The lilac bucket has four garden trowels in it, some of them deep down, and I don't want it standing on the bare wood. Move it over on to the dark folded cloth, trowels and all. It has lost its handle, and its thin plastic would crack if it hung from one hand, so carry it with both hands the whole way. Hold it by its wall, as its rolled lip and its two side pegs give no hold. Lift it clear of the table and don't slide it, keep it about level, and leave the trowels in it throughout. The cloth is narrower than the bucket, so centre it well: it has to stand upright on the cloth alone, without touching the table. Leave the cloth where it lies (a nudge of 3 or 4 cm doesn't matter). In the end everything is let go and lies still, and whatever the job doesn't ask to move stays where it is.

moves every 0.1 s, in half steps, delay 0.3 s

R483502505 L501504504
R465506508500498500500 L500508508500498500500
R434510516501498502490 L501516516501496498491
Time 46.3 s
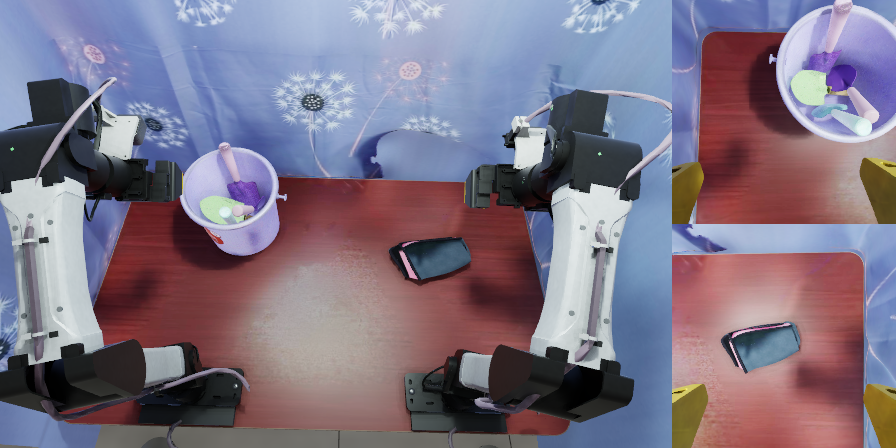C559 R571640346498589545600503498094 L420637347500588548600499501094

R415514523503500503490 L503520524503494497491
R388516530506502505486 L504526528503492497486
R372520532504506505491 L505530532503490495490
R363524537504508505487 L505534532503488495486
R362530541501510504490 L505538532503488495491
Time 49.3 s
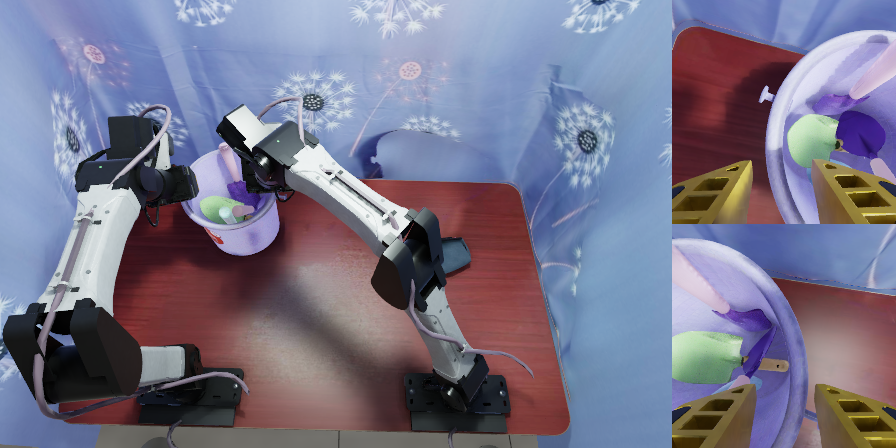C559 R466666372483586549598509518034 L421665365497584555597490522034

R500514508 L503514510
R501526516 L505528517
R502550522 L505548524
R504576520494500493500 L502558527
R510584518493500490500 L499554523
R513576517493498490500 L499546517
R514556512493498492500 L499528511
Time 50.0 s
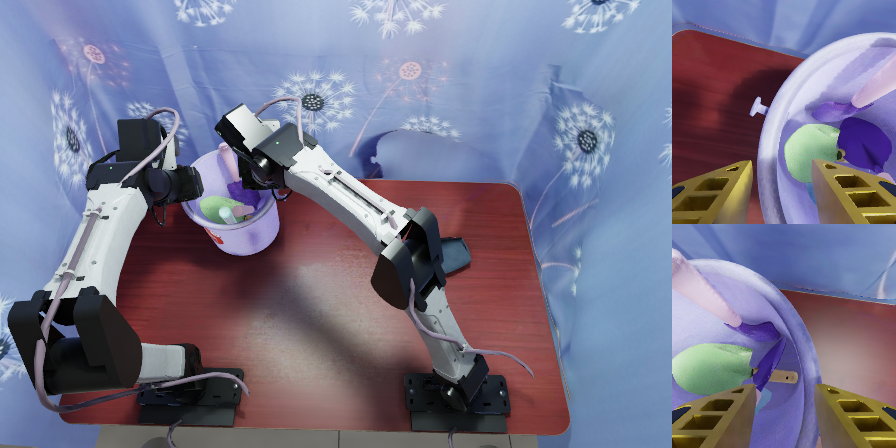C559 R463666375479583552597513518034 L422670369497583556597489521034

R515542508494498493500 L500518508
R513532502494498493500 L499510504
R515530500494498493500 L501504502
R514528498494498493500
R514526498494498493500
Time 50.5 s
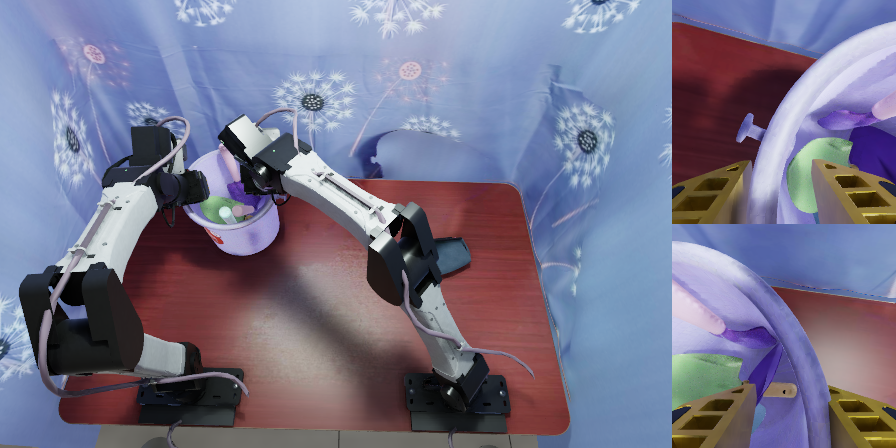C559 R462675378481584551598512518034 L422678373497584555597490522034

R514524498494498493500
R514524498494498493500
R512522498494498495500
R508516498
R503506497
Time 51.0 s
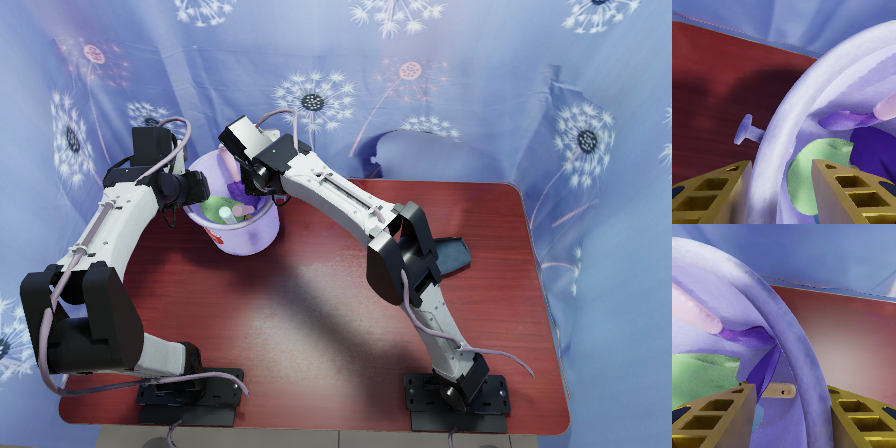C559 R462676378481584551598511518034 L422678373497584555597490522034

hold
hold
hold
hold
hold
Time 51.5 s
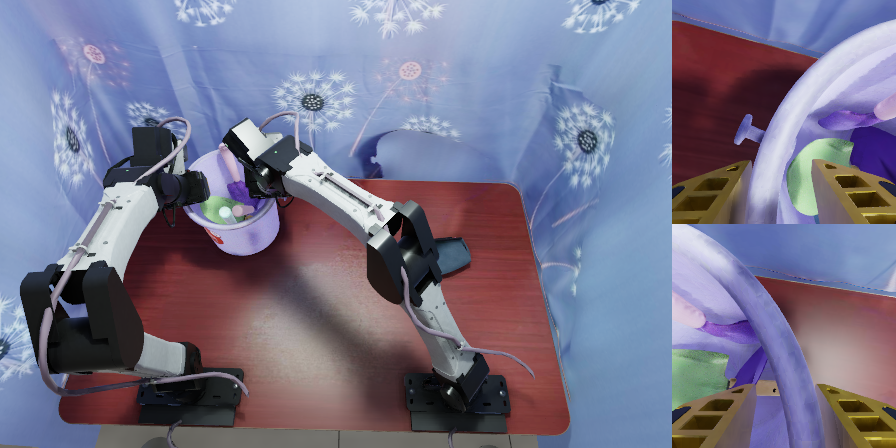C559 R464679378483585549598509518034 L422678373497584555597490522034

R500496500
R500496500500500500466 L500498500500500500466
R500496500500500500466 L500498500500500500466
R502496501500500500488 L496498501501500502488
R493496492499496502490 L491498505502498501490
R493496492499496502490 L493498504502498501490
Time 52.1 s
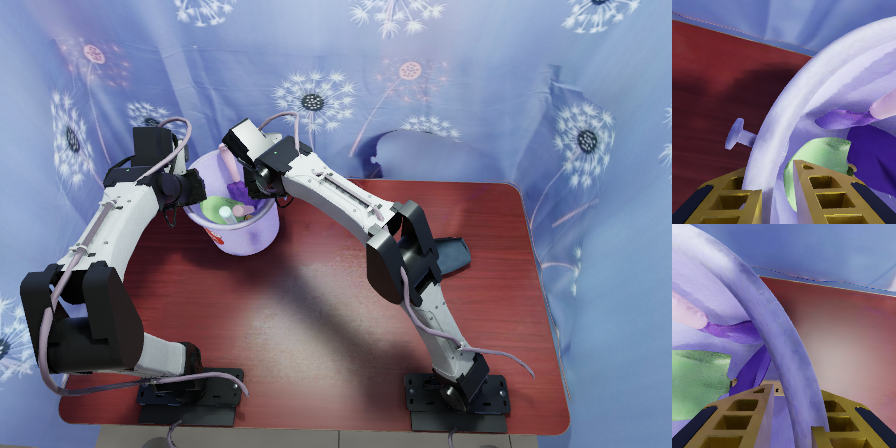C559 R464679379483585550598509518011 L423678373498584554597489520011

R493496492499498502490 L493498504502498501490
R496484493 L493486504
R496470495 L492474502
R505446494 L502448501
R511420495 L509422503
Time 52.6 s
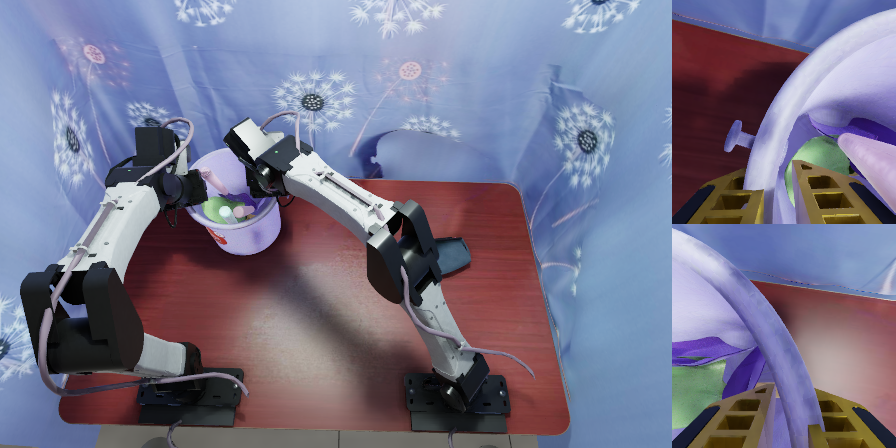C559 R465679379484585550598508517010 L424678373498584554598490520010

R541406492504502507490 L542408506507502502490
R572402489509504508490 L571404508511504503490
R622412474508510506490 L615414501513506500490
R651414467511514507490 L643422497514508498490
R662424464511514507491 L655434493513508496490
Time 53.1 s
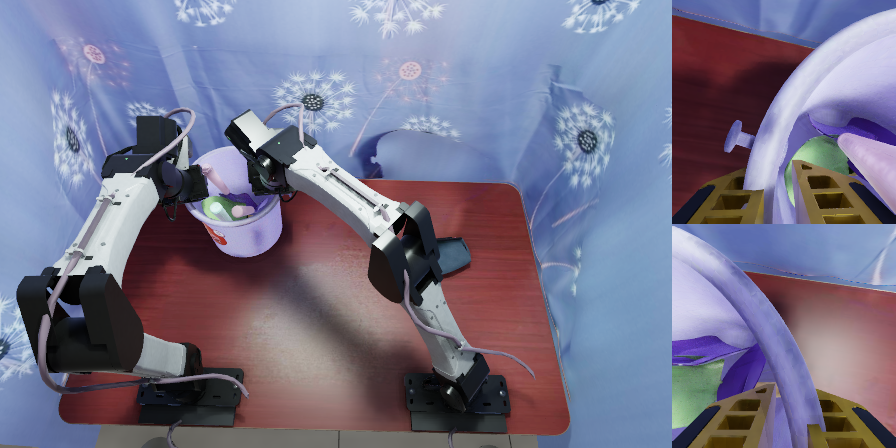C559 R468674376485588546598508516010 L427672370497587549598493519010

R662436462509514508491 L653444489514508498490
R659450460507514508491 L651456488510506499490
R654456458505512511491 L647462487511506501490
R651462459506512513491 L645466488511506501490
R649464460508512514491 L642468487509506503490
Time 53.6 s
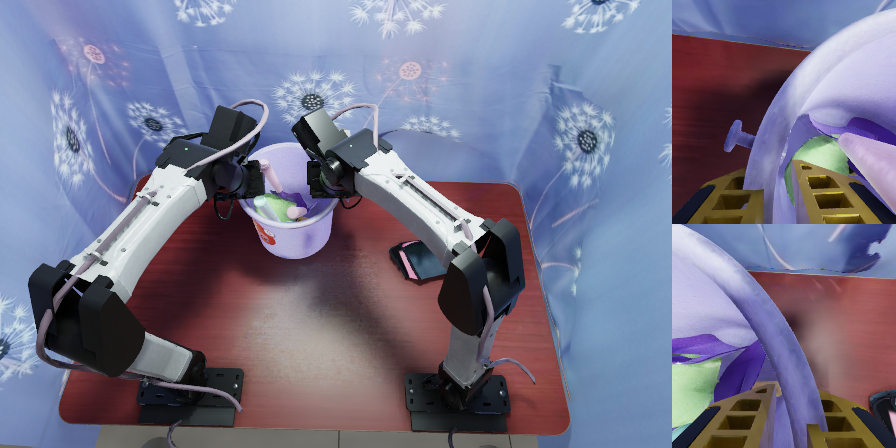C559 R501666369492587548600506506010 L459665367503586550599492508010

R646468458507512515491 L640468487509506503490
R646468458508512514491 L640470487509506503490
R644470459508512514491 L640474487509506503490
R644474457507512515491 L640478485509506503490
R632480460506510513491 L628484487509506503490
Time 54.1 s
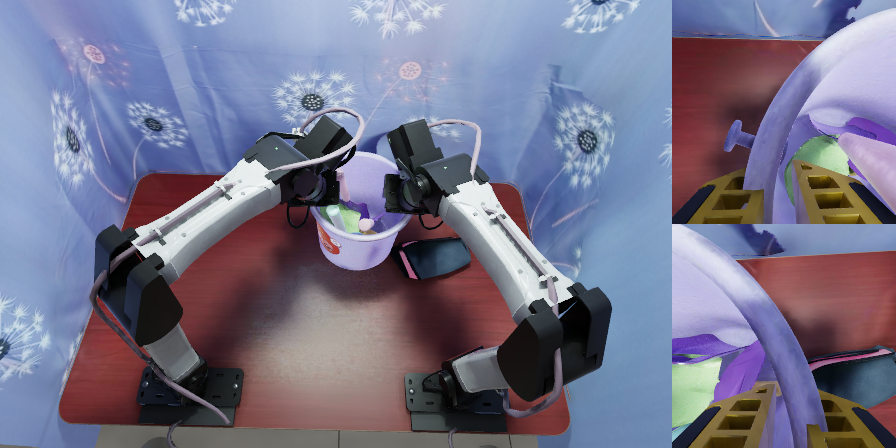C559 R536665360497588548600506495010 L495664363508587549600492497010

R617484465508508512491 L614488489509506503490
R591494470508506512490 L589496492508504506490
R574502476508506512490 L574502495508504506490
R542512485508502512490 L544514499508502506490
R519520494510500512490 L520522504510500505490
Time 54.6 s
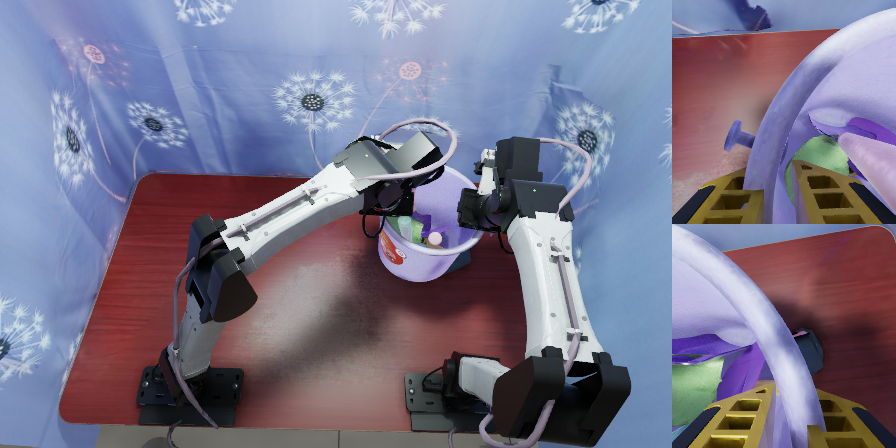C559 R568665351500588548599508485010 L527664358513586549599492488010

R501518502510500512490 L498522509510498505490
R492516500508500512490 L490520509508498506490
R484508501508500512490 L481512508506498507490
R482502501508498512490 L477506507509498508490
R481498499506500513490 L477502507507498508490
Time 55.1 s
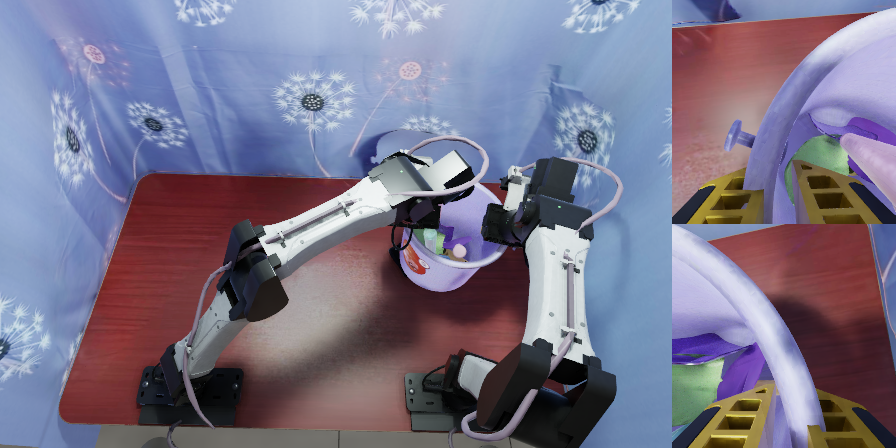C559 R578672349501588548598508483010 L538671357514586548599492486010

R482496501506500513490 L477500507507498508490
R482496501504498513490 L479498506505498509490
R482496501504500513490 L479498506505498509490
R482496501504500513490 L479498506504498507490
R482496501504500513490 L479498506504498507490
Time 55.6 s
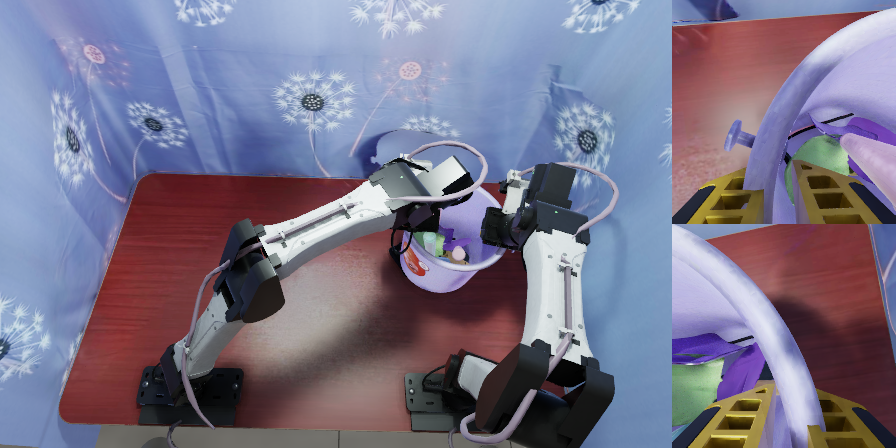C559 R578673349502587549598508483010 L538673357515586550599491485010

R482496501504500513490 L479498506504498507490
R482496501504500513490 L480498508504498507490
R484496501503500511490 L481498508504498507490
R486496502503500511490 L483500507502498508490
R488496502503500510490 L483500507502498506490
R488494502502498508490 L486500508502498506490
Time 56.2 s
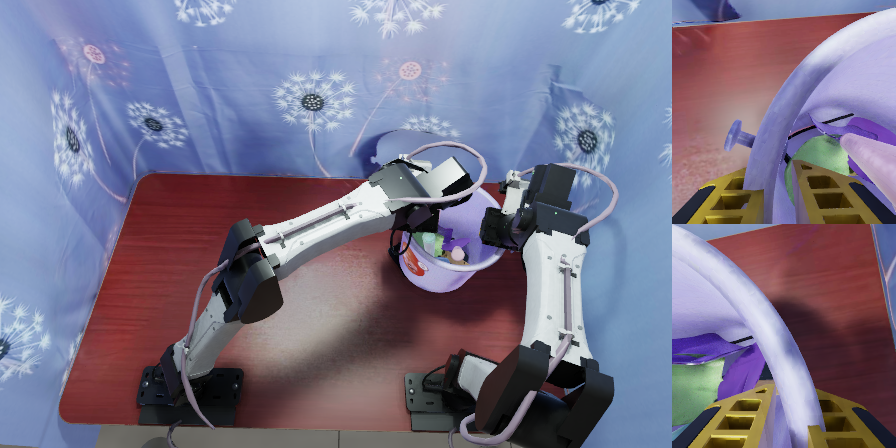C559 R578673349501587550598509483010 L537672356514585550599492486010

R490494501502498506490 L488502508
R492494502 L488502508
R495494504 L490502507
R495494504 L490504507
R497494503 L492504507
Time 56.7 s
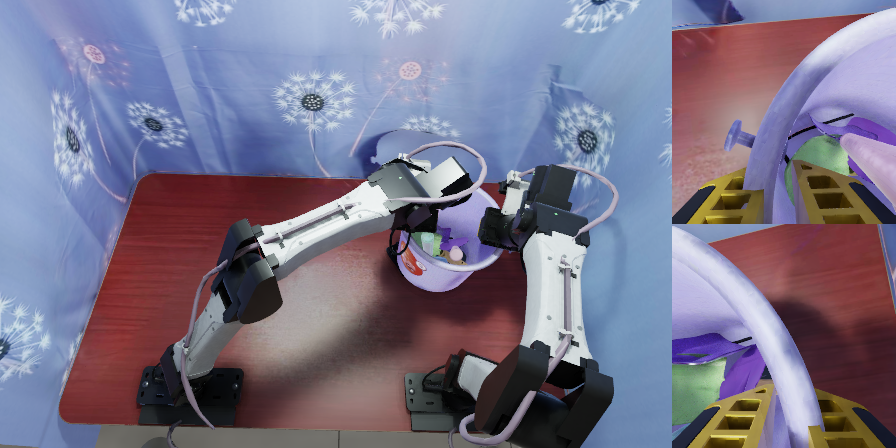C559 R577673349498586550598512483010 L537672357513585551599493485010

R497494503 L492504507
R499494502 L492504507
R499494502 L492506507
R499494502 L493506506
R499494502 L493506506
R499494502 L493506506
R499494502 L493506506
R499494502 L493506506
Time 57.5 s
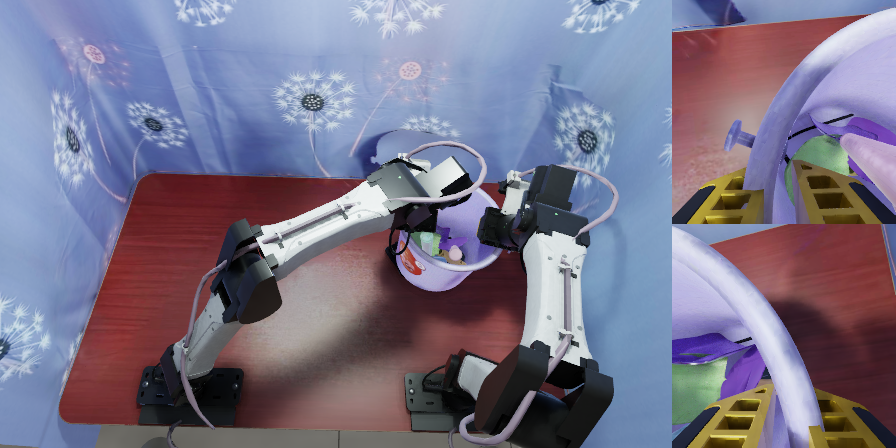C559 R576673349497586551598514483010 L536672357513585551599494486010

R499494502 L493506506
R501494502502500499532 L493506506501498502532
R501494502502500499532 L493506506501498502532
R513500502501502489520 L497504505500500500521
R537514497495506476500 L508500493
R543518496492508473500 L511500488497504497500
R542520494492508473500 L511500488495504497500
R541512492490510474500 L509490489495504497500
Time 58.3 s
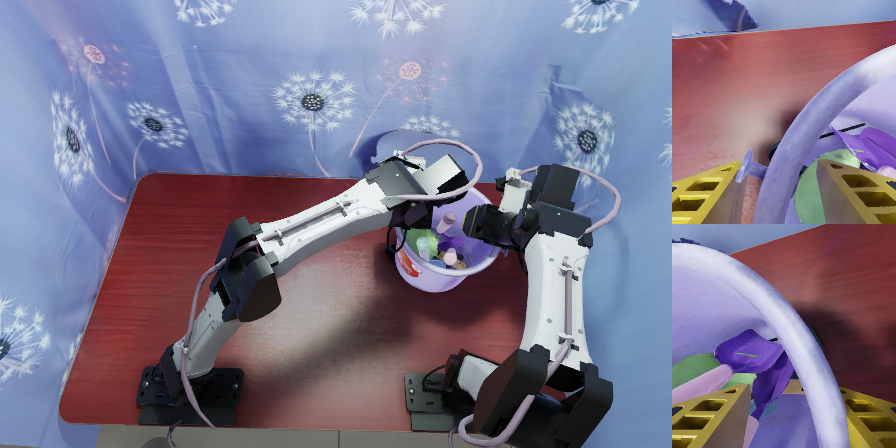C559 R571670349485583553596526487041 L534672359509584553599496488041

R538502488491510476500 L507482489
R535486485492510480500 L508464491
R533468486492508481500 L508456493
R536450481494508481500 L509448487505502496500
R539442476495508483500 L506446479509502495500
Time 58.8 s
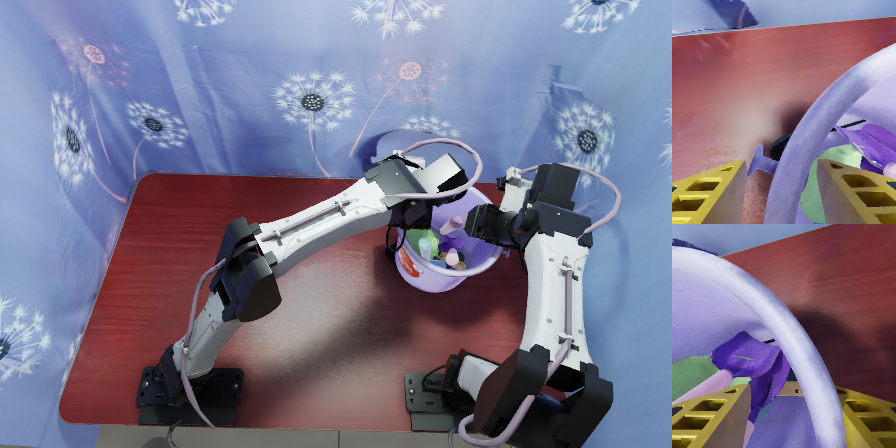C559 R572670349488584553596523486041 L533671358509585552599497488041

R546444459495508483500 L493444464516500497500
R554446444497508482500 L479430452522500496500
R558458430499506484500 L457424442527498492500
R561466425499504484500 L446420437530496489500
R553480434497500484500 L444436446522494491500
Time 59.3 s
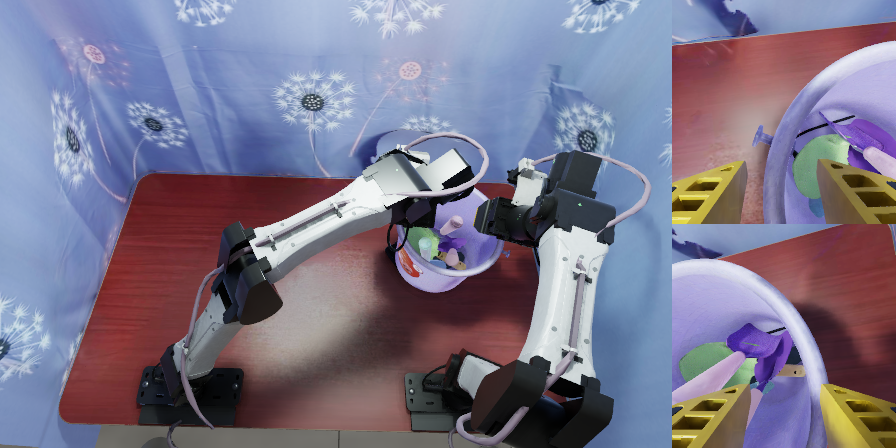C559 R574660344489585551597522485041 L533664355510583554599498486041

R545488447497498484500 L452456458515494495500
R531496466496496487500 L471474481510494497500
R523500479496498487500 L485484492505496496500
R518502484495500489500 L493484496505496496500
R518504484493502490500 L494482495505498494500
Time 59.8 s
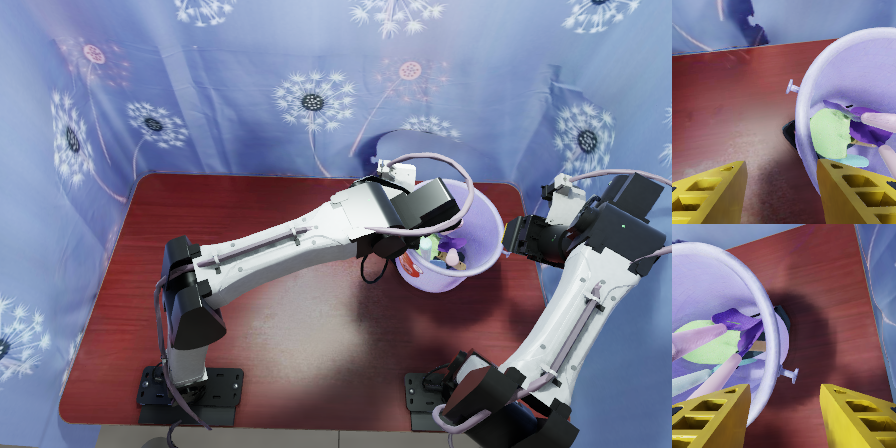C559 R582654333492584553596520483041 L525655344512576564599497485041

R518504484491504490500 L496480495505498494500
R518506484491506490500 L496480495505498494500
R519506488491506490500 L496480495
R517506488491506492500 L497486497
R512504492494504493500 L498494499
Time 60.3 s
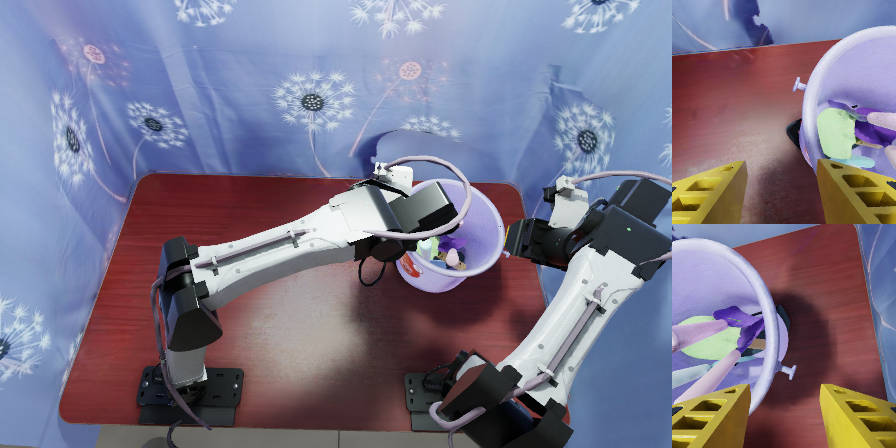C559 R582653332491584554597520486041 L524655343511575565599497486041

R507504496497504497500
R503502497 L500504500
hold
hold
hold
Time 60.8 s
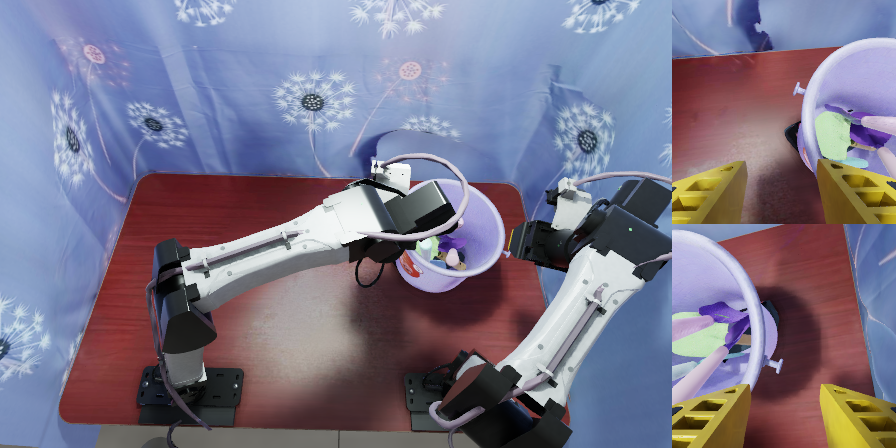C559 R584654330495586551597515484041 L523653343512574566599495487041

hold
hold
hold
hold
hold
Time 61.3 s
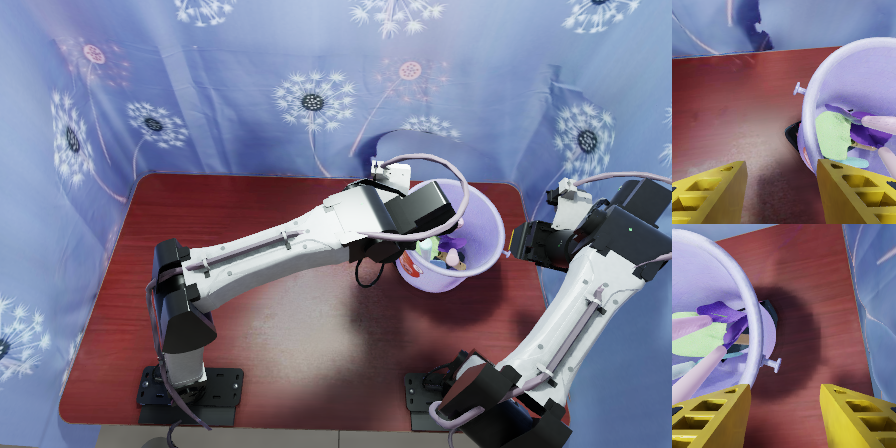C559 R585654330496586551597515483041 L523653343512574566599495487041

hold
hold
hold
hold
hold
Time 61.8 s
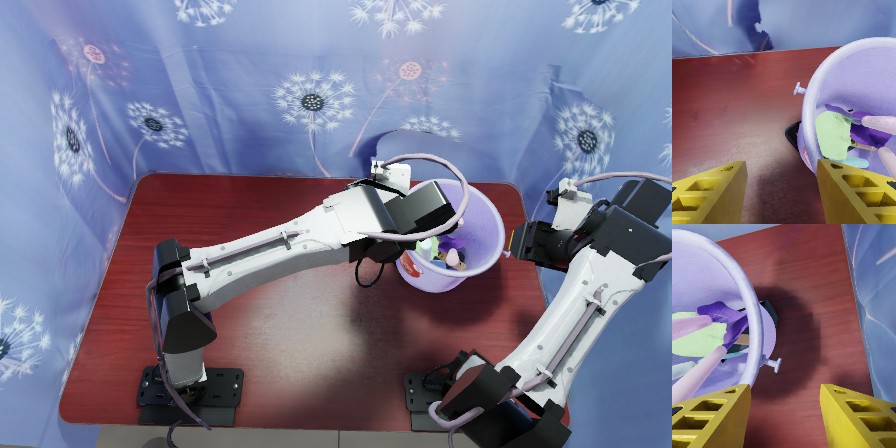C559 R585654330496586551597515483041 L523653343512574566599495487041

hold
hold
hold
hold
hold
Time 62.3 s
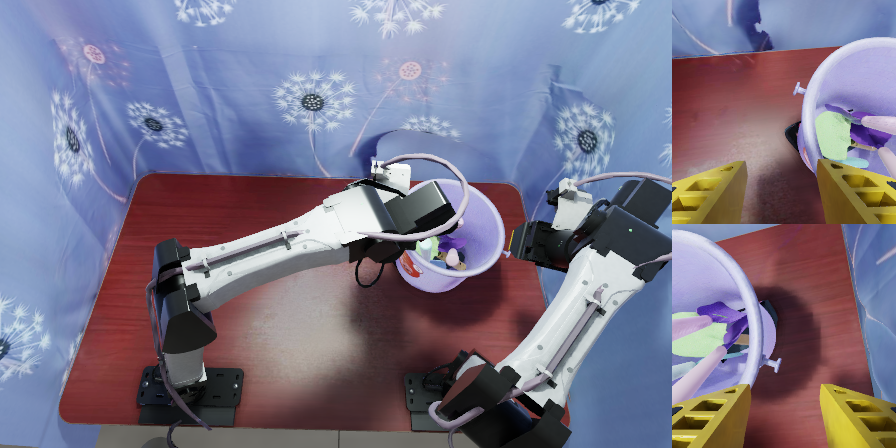C559 R585654330496586551597515483041 L523653343512574566599495487041

done
